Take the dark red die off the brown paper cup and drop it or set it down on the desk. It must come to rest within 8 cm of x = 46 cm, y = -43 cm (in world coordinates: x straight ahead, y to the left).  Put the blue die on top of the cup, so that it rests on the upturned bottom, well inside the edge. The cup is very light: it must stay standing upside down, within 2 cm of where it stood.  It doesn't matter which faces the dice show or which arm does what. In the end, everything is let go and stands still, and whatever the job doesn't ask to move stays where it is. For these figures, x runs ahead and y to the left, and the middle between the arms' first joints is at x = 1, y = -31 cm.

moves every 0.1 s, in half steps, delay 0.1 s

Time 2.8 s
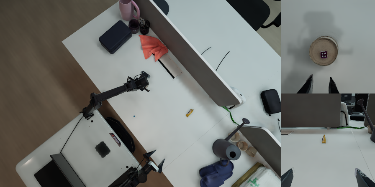C581 R535807187571504570570504429088 L502812318525592532580499440023

L506502505494496508500
L502504504494496508500
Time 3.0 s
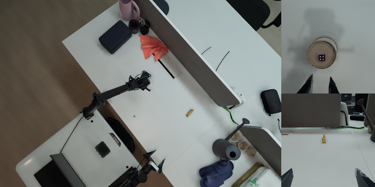C581 R535807187571504570570504429088 L504812319523592531581499441023

L496502502496498507500
L492500501
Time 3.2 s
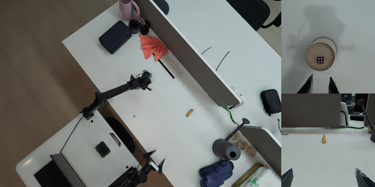C581 R535807187571504570570504429088 L505812319521593529581500442023

L492498501
L494498500
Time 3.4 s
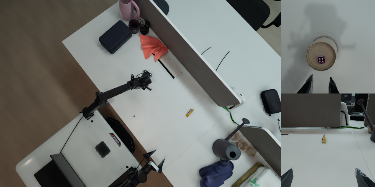C581 R535807187571504570570504429088 L504813319520594528582500442023

L494498500
L493498502
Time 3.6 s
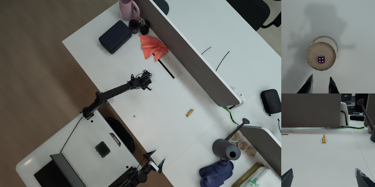C581 R535807187571504570570504429088 L504812319520594528582500442023

L496498502
L496498502
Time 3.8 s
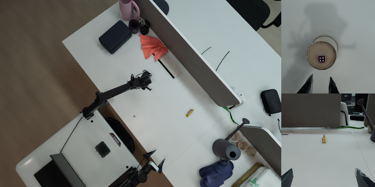C581 R535807187571504570570504429088 L504812319520594528582500442023

hold
hold
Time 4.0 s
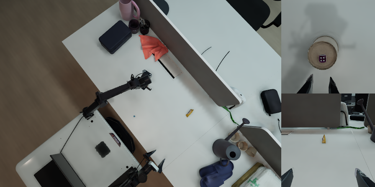C581 R535807187571504570570504429088 L504812320519594529582501442023

hold
hold
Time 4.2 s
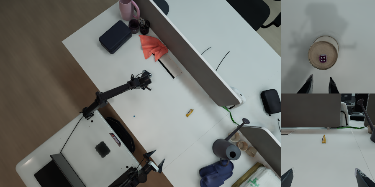C581 R535807187571504570570504429088 L504813320519594529582501442023

L506514508
L511524515
L512522513
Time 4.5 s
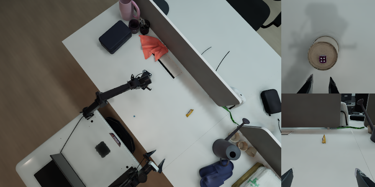C581 R535807187571504570570504429088 L504813320519594529582501442023

L508524509
L506522508
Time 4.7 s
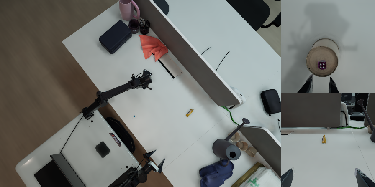C581 R535807187571504570570504429088 L505816321519594529582501443023

L508520506
L509518505
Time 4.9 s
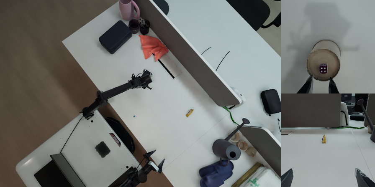C581 R535807187571504570570504429088 L505817322519594529582501443023

L507516504
L506516502
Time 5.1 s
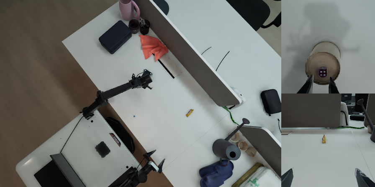C581 R535807187571504570570504429088 L505819323519594529582501443023

L506516502
L506518505
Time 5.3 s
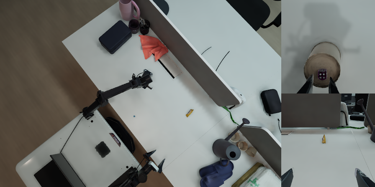C581 R535807187571504570570504429088 L506820323519594529582501443023

L506514502
L503508500
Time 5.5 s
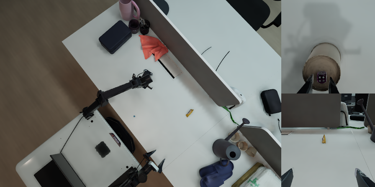C581 R535807187571504570570504429088 L506821323519594529582501443023

L503504500
L504502498
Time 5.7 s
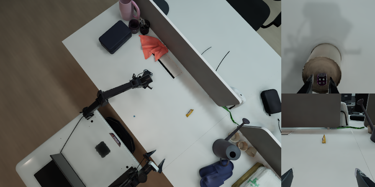C581 R535807187571504570570504429088 L506822324519594529582502443023

L504502498
L504502498
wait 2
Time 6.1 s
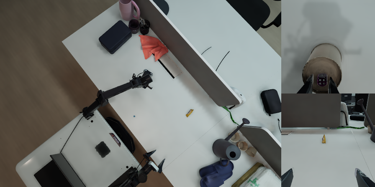C581 R535807187571504570570504429088 L506822324519594529582502443023

hold
hold
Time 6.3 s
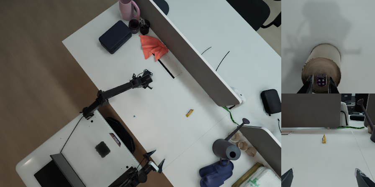C581 R535807187571504570570504429088 L506822324519594529582501443023

hold
L500500500500500500484
L500500500500500500484
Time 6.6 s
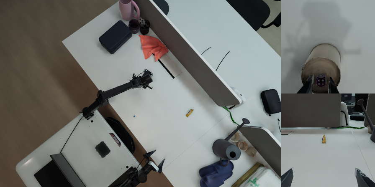C581 R535807187571504570570504429088 L506822324519594529582501443019

L500500500500500500493
hold
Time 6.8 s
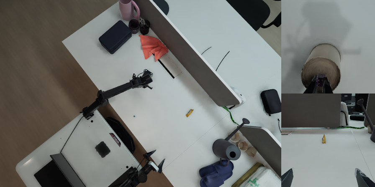C581 R535807187571504570570504429088 L506822324519594529582501443011

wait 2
L505486491
L509470484
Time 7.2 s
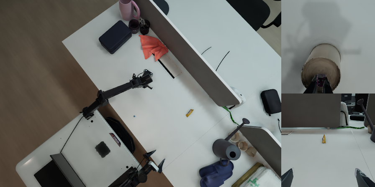C581 R535807187571504570570504429088 L507821324519594529582501443011

L518470457
L523478439
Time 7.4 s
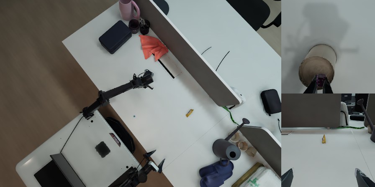C581 R535807187571504570570504429088 L509818322521593529581500442011

L522490437
L522496437500512500500
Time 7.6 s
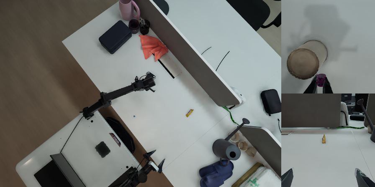C581 R535807187571504570570504429088 L512816315521593529581500441011

L523498439504526495500
L520494462505522494500
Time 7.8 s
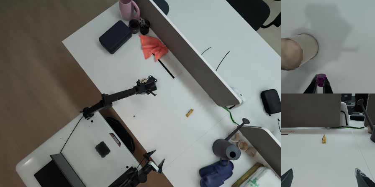C581 R535807187571504570570504429088 L514817309521594527578500437011

L530486455505526488500
L531492445503530490500
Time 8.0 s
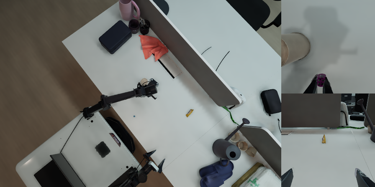C581 R535807187571504570570504429088 L516817305526593527573500431011

L525494458504524493500
L529496451503526490500
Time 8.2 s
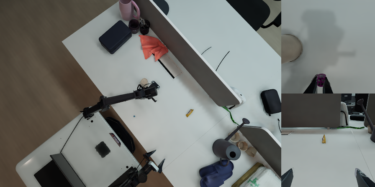C581 R535807187571504570570504429088 L519817300530592525566498425011

L531498445505530491500
L525496458505524491500
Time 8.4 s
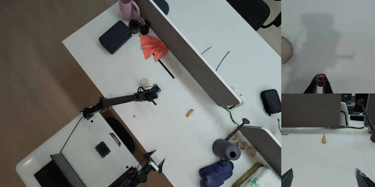C581 R535807187571504570570504429088 L521818296534591523560498420011

L527498450503528490500
L531500445503532490500
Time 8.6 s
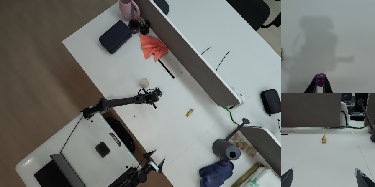C581 R535807187571504570570504429088 L524819291538590521552498415011

L527498460503524490500
L527500450503526490500
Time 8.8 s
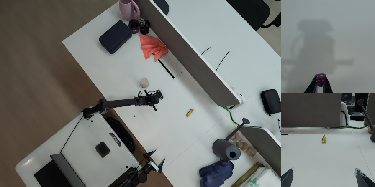C581 R535807187571504570570504429088 L526820286542589518545497410011

L531504445503530490500
L526500457502524491500
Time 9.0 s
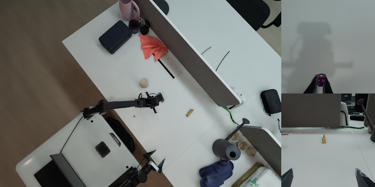C581 R535807187571504570570504429088 L529821282545588515537497407011

L527504450502528491500
L531516445505532491500
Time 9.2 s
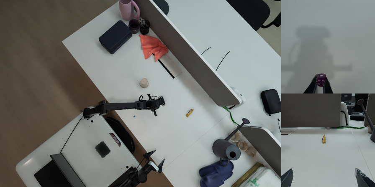C581 R535807187571504570570504429088 L531820277549587512529496404011

L525514455504526493500
L527518450502528491500
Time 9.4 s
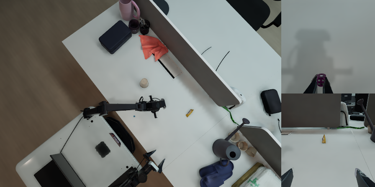C581 R535807187571504570570504429088 L534822273552585508520497402011

L530522447503532490500
L525518458504524493500
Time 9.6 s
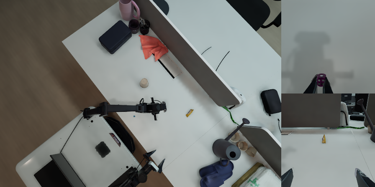C581 R535807187571504570570504429088 L536824268554584504511498401011

L524522450502526494500
L530524447504532493500
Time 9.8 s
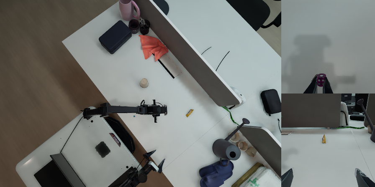C581 R535807187571504570570504429088 L538826264556583500503498400011

L535534440502524491500
L532536441500512494500
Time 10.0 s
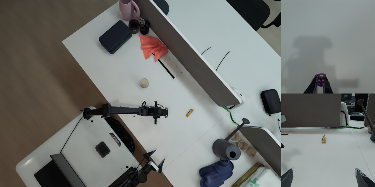C581 R535807187571504570570504429088 L541829259557582496494499400011

L525524455
L519522471
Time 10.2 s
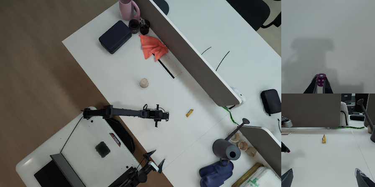C581 R535807187571504570570504429088 L543834253557582494490499401011

L517522480
L514524483
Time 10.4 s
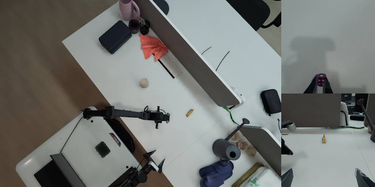C581 R535807187571504570570504429088 L545836251557582493490499401011

L510516485
L508510491
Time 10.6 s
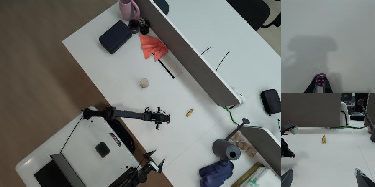C581 R535807187571504570570504429088 L545839249557582494490499401011

L510510495
L507512495
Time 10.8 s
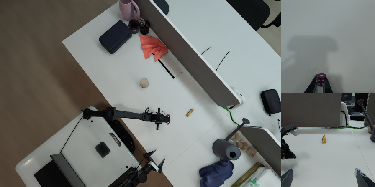C581 R535807187571504570570504429088 L546840249558581494490499401011

L505514494
L504510495
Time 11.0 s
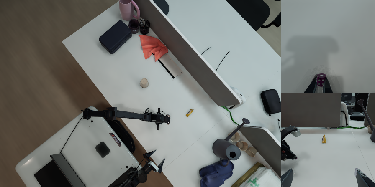C581 R535807187571504570570504429088 L546841248558581494490499400011

L503512497
L503514497
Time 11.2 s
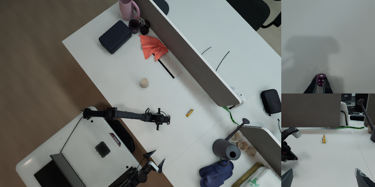C581 R535807187571504570570504429088 L547842248558581494490499401011

L501512498
L500506497
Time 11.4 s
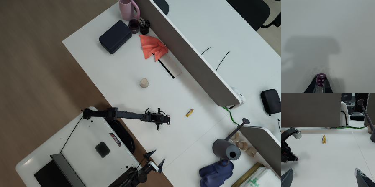C581 R535807187571504570570504429088 L547843248558581494490499400011

hold
hold
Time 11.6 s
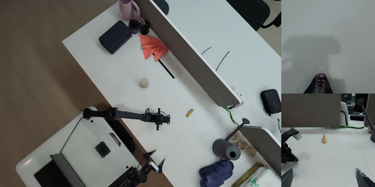C581 R535807187571504570570504429088 L547844248558581494490499400010

hold
L500500500501500498518
L500500500500500500518
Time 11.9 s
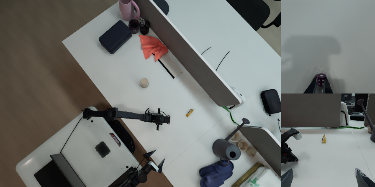C581 R535807187571504570570504429088 L547844248558581494490499400013

L500498500500500500511
hold
